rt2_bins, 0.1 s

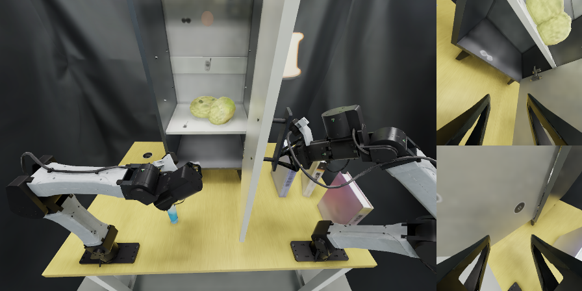R 147 -211 373, 46 69 -55, 76 -63 -15, 67. L 159 83 282, 87 -26 -41, 12 -71 70, 59. Camera -250 -5 723, 79 -1 -61, -1 -100 0

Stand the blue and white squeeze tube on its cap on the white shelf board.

0 134 124 125 124 131 120 79 121 132 120 135 127 123 103
